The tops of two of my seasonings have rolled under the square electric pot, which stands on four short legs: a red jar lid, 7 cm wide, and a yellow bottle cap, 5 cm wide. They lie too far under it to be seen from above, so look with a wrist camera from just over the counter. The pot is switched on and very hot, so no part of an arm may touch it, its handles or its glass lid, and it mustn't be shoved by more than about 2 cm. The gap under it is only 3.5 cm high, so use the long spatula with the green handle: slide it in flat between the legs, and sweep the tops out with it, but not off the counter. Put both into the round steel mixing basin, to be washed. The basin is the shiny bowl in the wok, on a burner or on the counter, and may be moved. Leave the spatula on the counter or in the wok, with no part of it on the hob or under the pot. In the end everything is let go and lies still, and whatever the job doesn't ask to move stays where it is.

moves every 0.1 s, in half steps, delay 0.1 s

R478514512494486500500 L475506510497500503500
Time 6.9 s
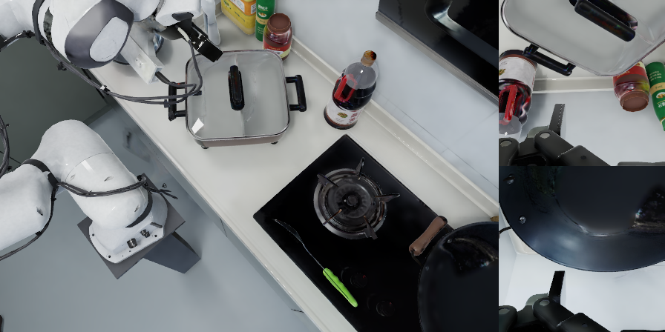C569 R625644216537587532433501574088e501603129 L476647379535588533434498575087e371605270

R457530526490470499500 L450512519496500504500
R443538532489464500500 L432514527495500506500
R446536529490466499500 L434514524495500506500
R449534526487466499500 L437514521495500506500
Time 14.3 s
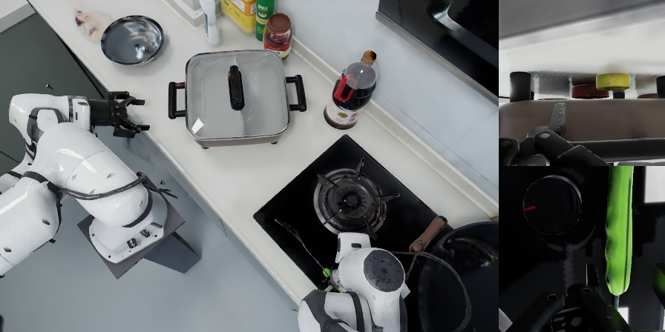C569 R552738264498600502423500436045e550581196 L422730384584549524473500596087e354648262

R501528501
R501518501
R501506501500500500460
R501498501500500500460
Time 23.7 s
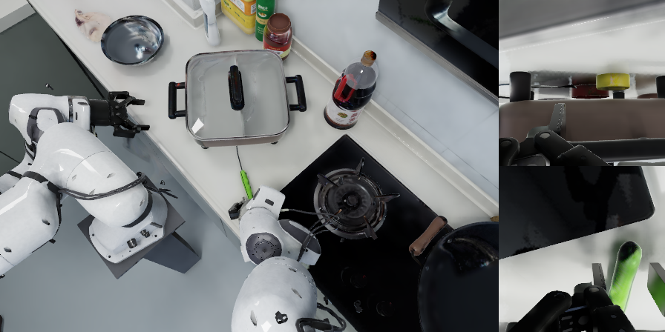C569 R499742320493585553404509473032e509609220 L422730384584549524473500596087e354648262

R500500500500500500473
R500500500500500500483
R500500500500500500484
R500500500500500500484
R500500500500500500484
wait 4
R488490508499504499490
R477480517498506496490
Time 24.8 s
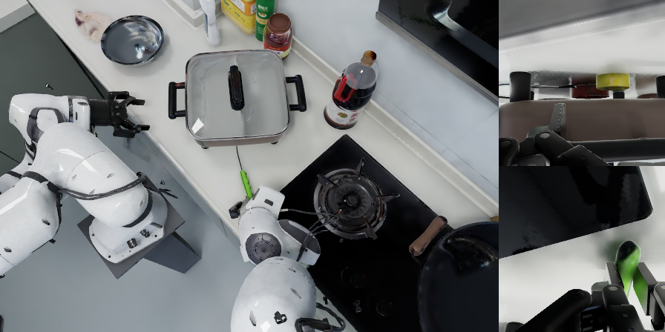C569 R498742320494585553404509473017e509609220 L422730384584549524473500596087e354648262

R474482520498506496490
R482492513
R490506507499504501490
R491502510
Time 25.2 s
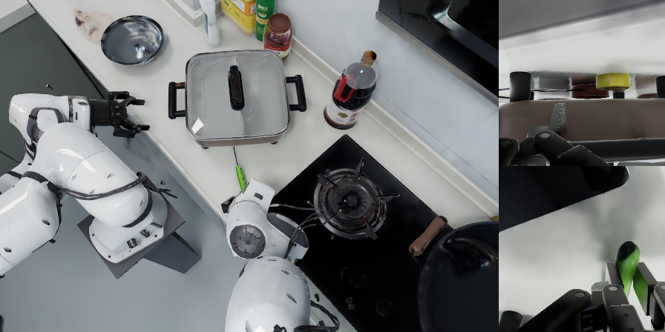C569 R494740323497585552403511477016e509607219 L422730384584549524473500596087e354648262

R486498512500504500490
R490500507
R496500504
hold
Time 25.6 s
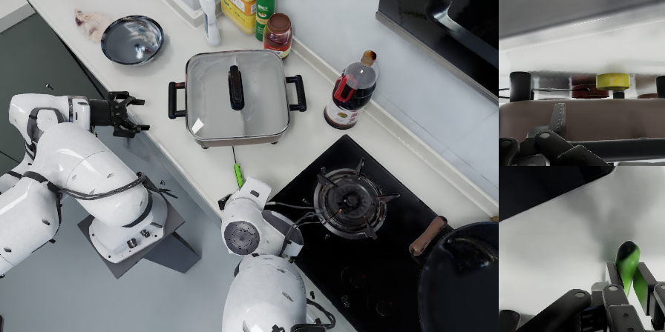C569 R492740324498585552403511479016e508608219 L422730384584549524473500596087e354648262

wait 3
R482502516499506501490
R467504530497512500490
R458504543499514499490
R461504543501514499490
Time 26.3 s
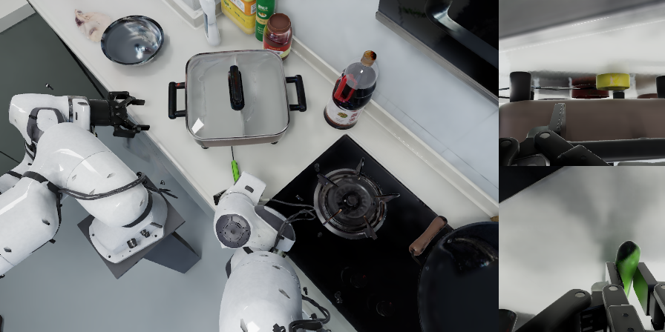C569 R488740328501586551402510484016e508609220 L422730384584549524473500596087e354648262

R468504541500510500490
R469502542
R472498542500498500490
R478502539500494500490
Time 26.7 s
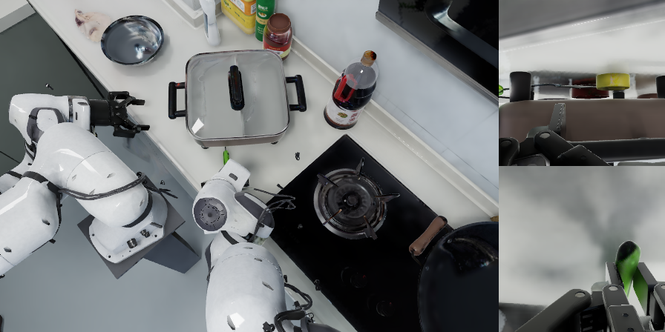C569 R481740336504586551401511489016e506614223 L422730384584549524473500596087e354648262

R484506521500486500490
R489502512499480499490
R502500507500474500490
R509500508499474501490
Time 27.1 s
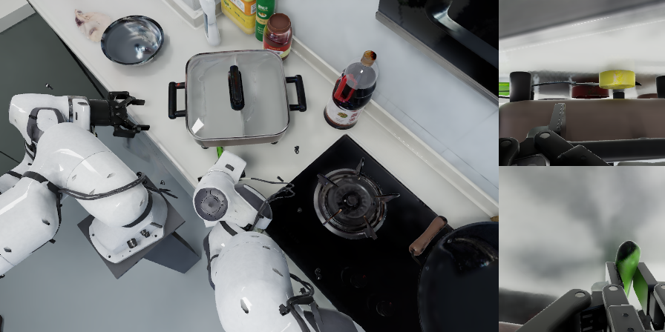C569 R478741341499586551403512478016e510616227 L422730384584549524473500596087e354648262

R513500512500472503490
R515498514499472501490
R516498518500472500490
R519500518500472500490
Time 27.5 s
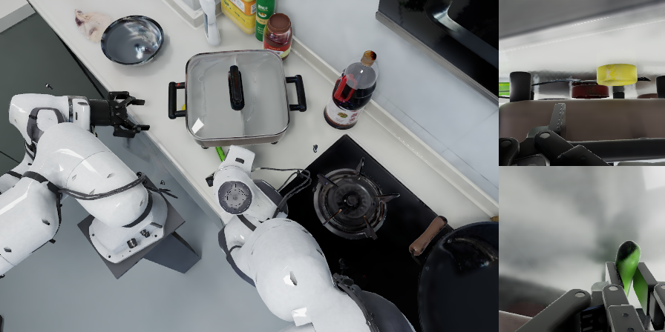C569 R481740343488586550409511460016e522616233 L422730384584549524473500596087e354648262

R521502516499470501490
R523504513499470501490
R516500509499482501490
R510502501499486501490
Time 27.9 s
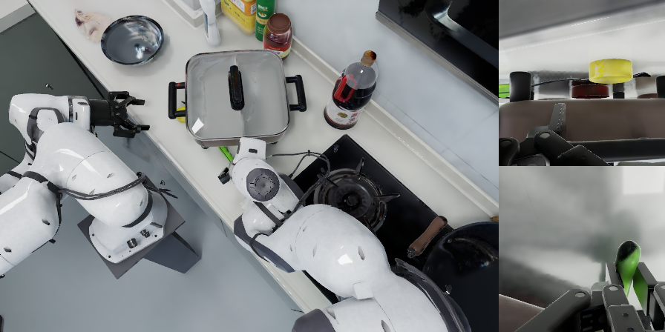C569 R488740347478586547419511442016e539619239 L422730384584549524473500596087e354648262

R503502494500484500490
R517500499500484500490
R520502502500492500490
R506502497499492501490
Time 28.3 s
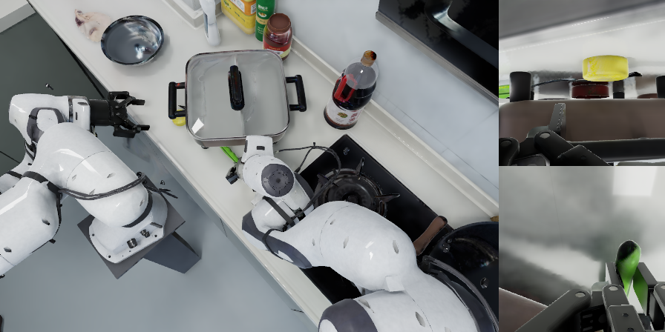C569 R490740347474586545425511435016e547620240 L422730384584549524473500596087e354648262

R500502494500488500490
R513500495499488501490
R521502498499488501490
R507500495500492500490
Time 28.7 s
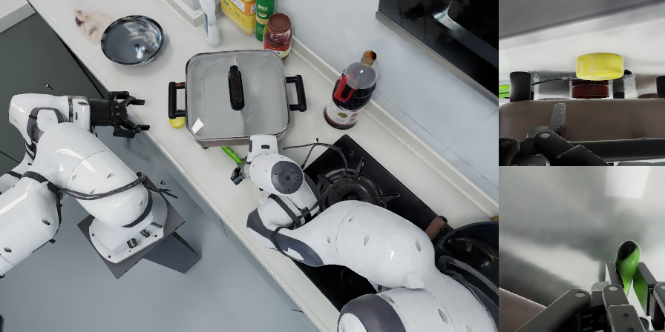C569 R492740346471586542429511430016e552621240 L422730384584549524473500596087e354648262

hold
R493502496
hold
hold
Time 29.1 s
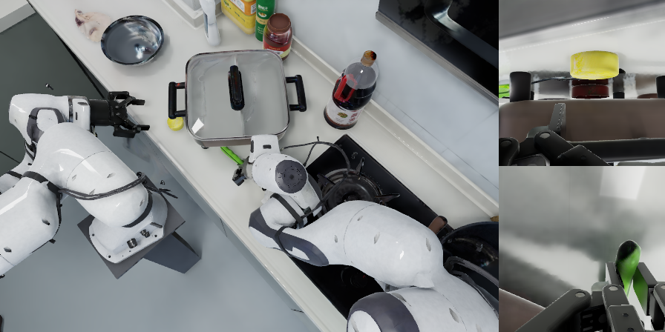C569 R492741346470586542431511428016e555621241 L422730384584549524473500596087e354648262

hold
hold
hold
hold
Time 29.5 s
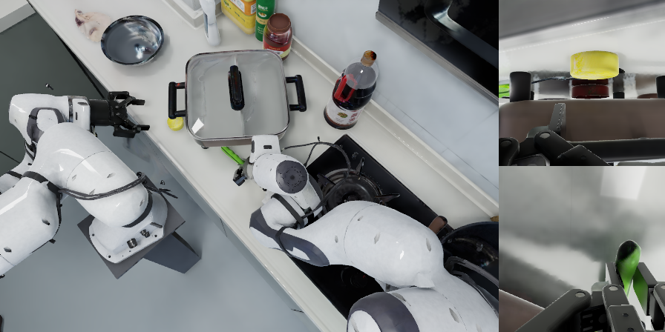C569 R492741346470586542431511428016e555621240 L422730384584549524473500596087e354648262

hold
R505500486500510500490 L523512499499506504487
R512500473500520500490 L548524498498512509487
R511498461500526500490 L565534500496512510490
R510498463500526500490 L560536503496510510500
